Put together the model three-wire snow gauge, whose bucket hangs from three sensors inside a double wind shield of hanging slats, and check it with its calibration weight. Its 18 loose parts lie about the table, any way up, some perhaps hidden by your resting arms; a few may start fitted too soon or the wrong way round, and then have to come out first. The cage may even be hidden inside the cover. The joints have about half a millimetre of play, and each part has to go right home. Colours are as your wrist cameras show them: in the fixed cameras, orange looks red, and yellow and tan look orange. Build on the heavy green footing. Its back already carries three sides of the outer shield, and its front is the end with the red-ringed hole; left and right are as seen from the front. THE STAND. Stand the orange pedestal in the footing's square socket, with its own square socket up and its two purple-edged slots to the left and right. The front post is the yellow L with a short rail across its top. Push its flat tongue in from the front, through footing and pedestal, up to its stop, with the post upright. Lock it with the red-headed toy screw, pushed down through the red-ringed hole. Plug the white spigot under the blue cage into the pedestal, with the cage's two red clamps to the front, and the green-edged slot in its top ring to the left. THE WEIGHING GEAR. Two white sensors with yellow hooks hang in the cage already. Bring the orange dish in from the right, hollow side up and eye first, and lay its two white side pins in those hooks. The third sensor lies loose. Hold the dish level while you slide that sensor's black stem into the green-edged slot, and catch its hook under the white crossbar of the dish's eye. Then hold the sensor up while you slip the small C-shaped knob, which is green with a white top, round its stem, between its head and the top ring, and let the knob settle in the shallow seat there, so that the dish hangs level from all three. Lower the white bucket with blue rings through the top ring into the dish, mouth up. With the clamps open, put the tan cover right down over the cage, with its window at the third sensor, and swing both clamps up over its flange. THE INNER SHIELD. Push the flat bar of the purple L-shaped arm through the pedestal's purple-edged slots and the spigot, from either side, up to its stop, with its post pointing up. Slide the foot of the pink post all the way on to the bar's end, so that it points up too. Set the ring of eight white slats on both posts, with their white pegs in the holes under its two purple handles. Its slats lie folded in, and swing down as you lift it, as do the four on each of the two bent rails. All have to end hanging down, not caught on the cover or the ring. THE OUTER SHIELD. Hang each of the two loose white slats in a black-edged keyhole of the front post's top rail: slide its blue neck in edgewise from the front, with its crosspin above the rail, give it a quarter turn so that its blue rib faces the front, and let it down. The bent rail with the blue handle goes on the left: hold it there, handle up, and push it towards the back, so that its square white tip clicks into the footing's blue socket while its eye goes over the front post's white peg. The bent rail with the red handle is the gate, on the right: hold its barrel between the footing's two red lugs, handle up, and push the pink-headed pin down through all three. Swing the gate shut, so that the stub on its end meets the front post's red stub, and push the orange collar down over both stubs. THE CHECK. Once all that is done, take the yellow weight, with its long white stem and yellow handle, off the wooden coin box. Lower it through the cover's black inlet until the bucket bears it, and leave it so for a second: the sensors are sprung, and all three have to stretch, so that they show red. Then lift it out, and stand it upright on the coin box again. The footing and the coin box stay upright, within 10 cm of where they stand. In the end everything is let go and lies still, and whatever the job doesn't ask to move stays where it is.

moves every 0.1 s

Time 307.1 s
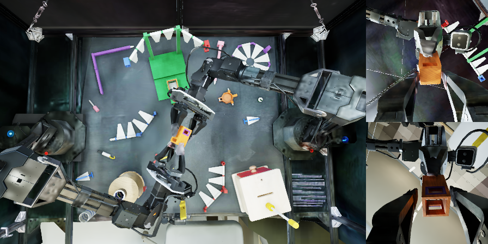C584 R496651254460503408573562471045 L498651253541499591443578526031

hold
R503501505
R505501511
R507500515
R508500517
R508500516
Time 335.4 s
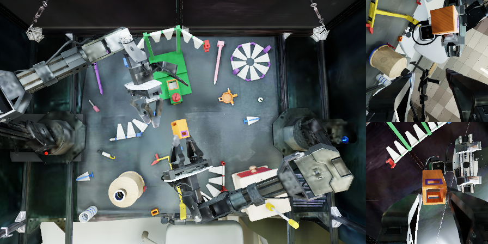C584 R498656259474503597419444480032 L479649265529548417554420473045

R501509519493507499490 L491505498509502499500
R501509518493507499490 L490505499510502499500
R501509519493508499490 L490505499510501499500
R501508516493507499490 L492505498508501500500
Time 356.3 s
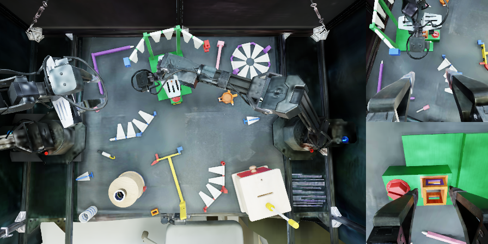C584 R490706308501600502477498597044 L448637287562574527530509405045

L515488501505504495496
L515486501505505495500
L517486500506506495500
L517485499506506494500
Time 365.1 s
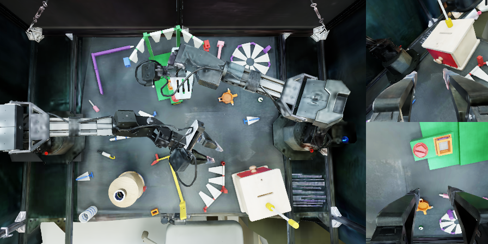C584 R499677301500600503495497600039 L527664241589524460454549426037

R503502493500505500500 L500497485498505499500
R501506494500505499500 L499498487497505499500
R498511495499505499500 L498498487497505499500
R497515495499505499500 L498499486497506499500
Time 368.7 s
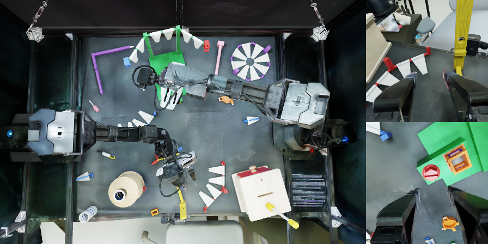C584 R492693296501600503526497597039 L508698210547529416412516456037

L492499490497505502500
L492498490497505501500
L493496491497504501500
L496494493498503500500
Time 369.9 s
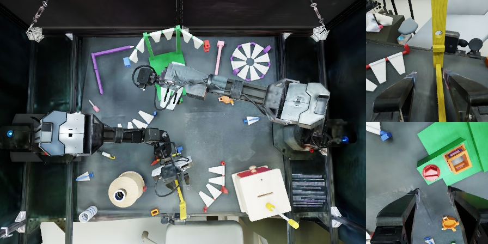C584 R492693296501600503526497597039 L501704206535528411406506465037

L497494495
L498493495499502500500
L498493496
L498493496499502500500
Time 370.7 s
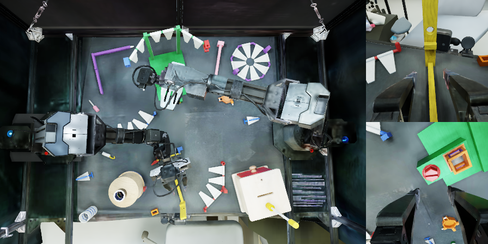C584 R492693296501600502526497597039 L498706204531527409405502469037

L499492496499501499500
L499492496499501499500
L500492497
L500491497
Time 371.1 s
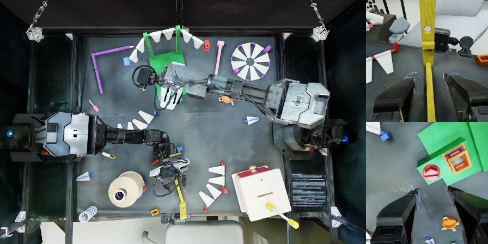C584 R492693296501600502526497597039 L498706204530527408405501470037

L501491497
L501491497
L501491497
L502491498
L501492499
L502492500
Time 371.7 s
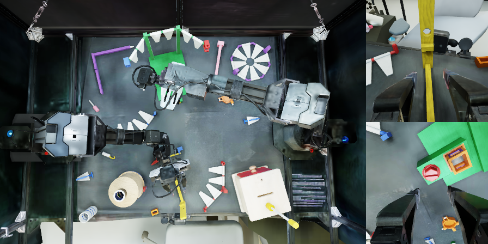C584 R492693296501600502526497597039 L498705203530527408405502470037

L502494500
L501497500
hold
hold
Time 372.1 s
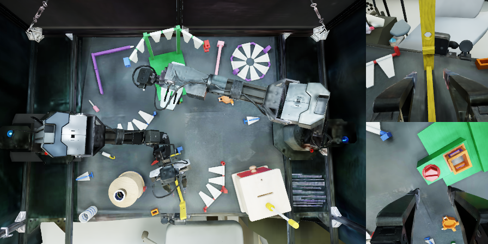C584 R492693296501600502526497597039 L498704203530526408405502470037

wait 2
R500505500
R500511501
R500513500
R500513500
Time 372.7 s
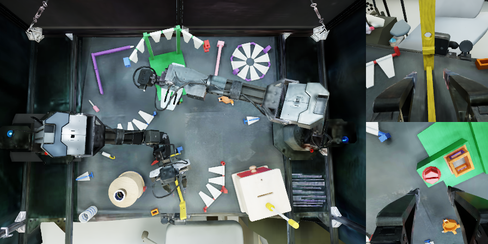C584 R492696296500600503526497597039 L498704203530526408405502470037

R500512500
R500511500
R500510500
R500509500
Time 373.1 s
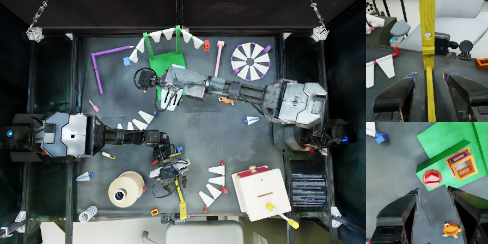C584 R492699296500600503526497597039 L498704203530526408405502470037

R501508500
R500507500
R501508500
R501508500
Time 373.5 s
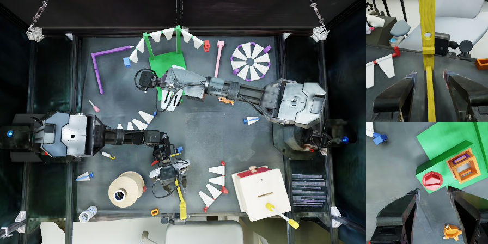C584 R492701296500600503526497597039 L498704203530526408405502470037

R500508500
R500507500
R500506500
R501506500
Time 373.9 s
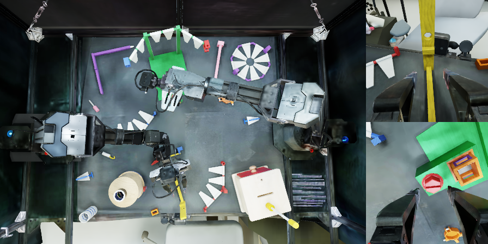C584 R492702296500600502526497597039 L498704203530526408405502470037

R501506500
R500507500
R500507500
R500507500
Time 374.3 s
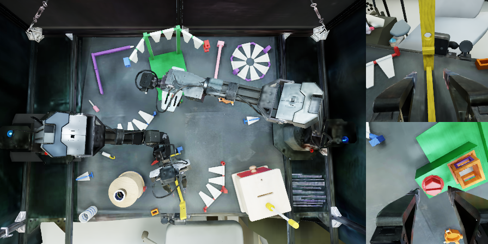C584 R492704296500600502526498597039 L498704203530526408405502470037

R501507500
R501506500
R500505500
R500503500
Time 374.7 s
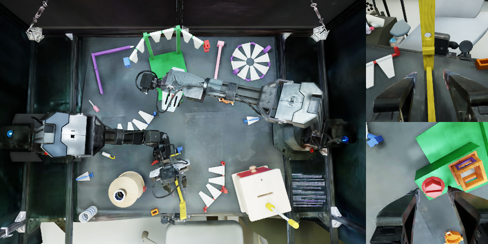C584 R492705296500600502526498597039 L498704203530526408405502470037

R500503500
R500502500
hold
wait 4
R501500501501500499461
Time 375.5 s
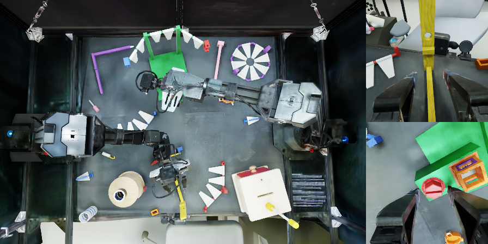C584 R492706296501600503526497597032 L498704203530526408405503470037

R501501500501500499461
R500500500500500500476
R500500500500500500477
R500500501500500500477
R500500500500500500477
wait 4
R500495500
R500490500
R500485500
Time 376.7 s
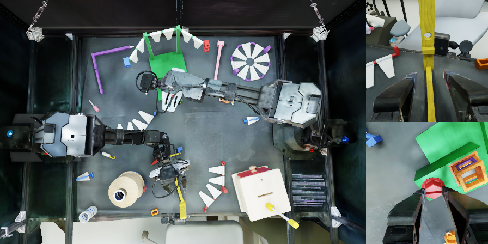C584 R492706296501600503526497597024 L498704203530526408405502470037

R499481500
R499478500
R498474500
R498467500
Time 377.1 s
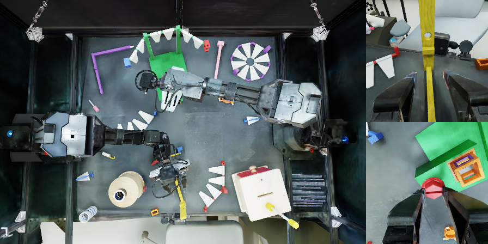C584 R493703296503600502526497597024 L498704203530526408405502470037

R498462500
R497467502501500503490
R496476502502500503490
R495483501502500503490
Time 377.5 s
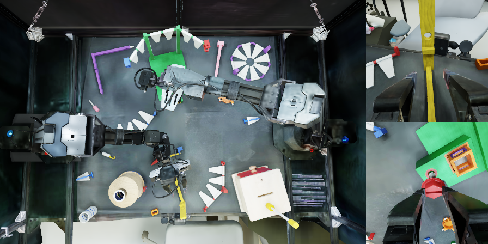C584 R494697295505600502526497597023 L498704203530526408405502470037

R496486501501500503490
R495486500501500504490
R495486501501500504490
R495488501501500503490
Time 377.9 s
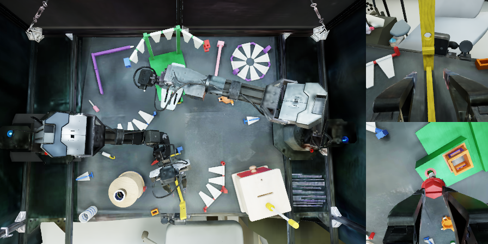C584 R493695296503600503526496597023 L498704203530526408405502470037

R497493500
R500497500
R500498499
hold
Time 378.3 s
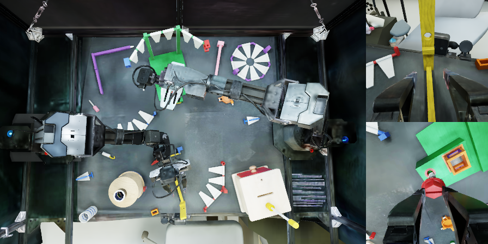C584 R492693296502600503526496597023 L498704203530526408405502470037

hold
hold
L502504491
L505505484
L507508480
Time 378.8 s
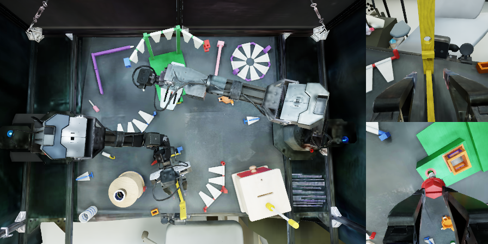C584 R492693296502600503526496597023 L499704200530526408405503470037

L506509484
L507510488
L507509491
L506508492
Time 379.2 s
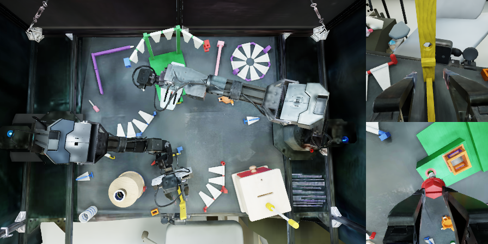C584 R492693296502600503526496597023 L500705196530526408405503470037

L504508494
L504508494
L505508494
L504508492
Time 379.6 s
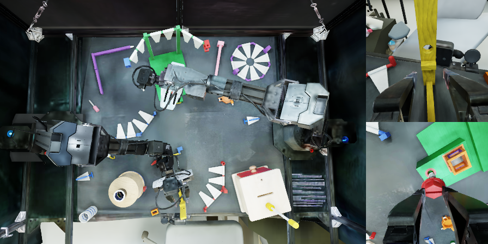C584 R492693296502600503526496597023 L501706193530526408405503470037

L504508492
L504506495
L504506498
L503505500
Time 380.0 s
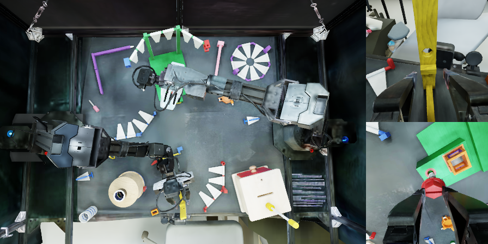C584 R492693296502600503526496597023 L501706192530526408405503470037

L503506500
L502506500
L502506500
L502504500
L502502500
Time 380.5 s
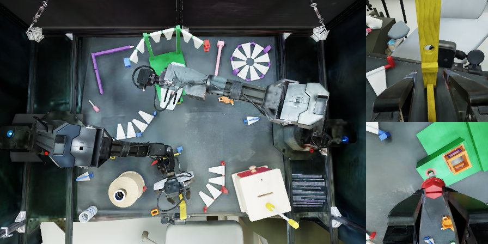C584 R492693296502600503526496597023 L502707192530526408405503470037

hold
hold
hold
hold
L500500500500500500463
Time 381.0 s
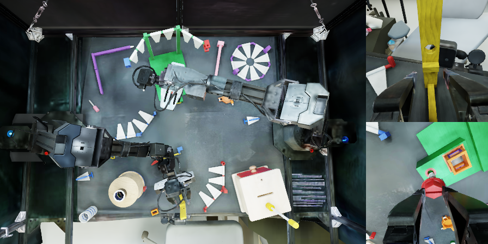C584 R492693296502600503526496597023 L502708192530526408405503470030

L500500500500500500463
L500500500500500500477
L500500500500500500481
L500500500500500500481
L500500500500500500481
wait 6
R505498499 L500497500
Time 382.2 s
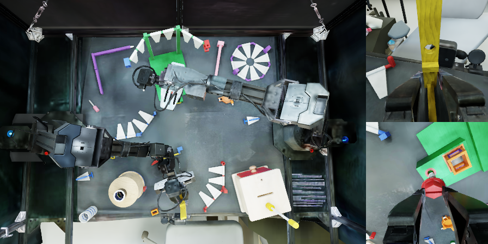C584 R493693296502600503526496597023 L502708192530526408405502470020

R511496497 L500493500
R513494495 L500489500
R514493495 L500486500
R515494495 L500482500
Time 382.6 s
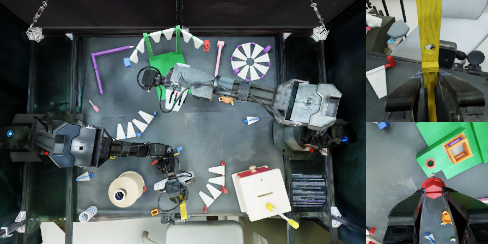C584 R497691294502600503526496597023 L502707192530527408405501469020

R516494494 L501480500
R516495495 L501480500
R515494495 L500481500
R510497497 L500484500
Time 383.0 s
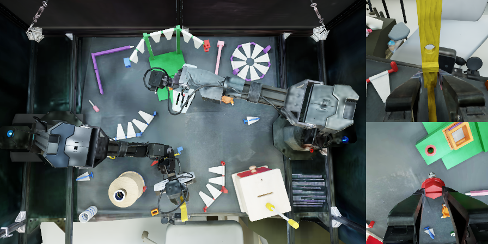C584 R502689293501600504526496597023 L502703192530527408405501469020

R510499497 L503486502501499499490
R513500496 L506486504501497499490
R516498495 L509484505501496499490
R517498494 L510483505500496498490
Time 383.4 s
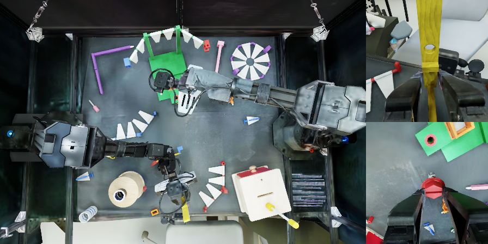C584 R507688291501600504526496597023 L504702193532528410406500467020

R517499494 L511483504500495498490
R516500494 L513482505500495498490
R516500494 L514481506500495498490
R517500494 L514480506500495497490
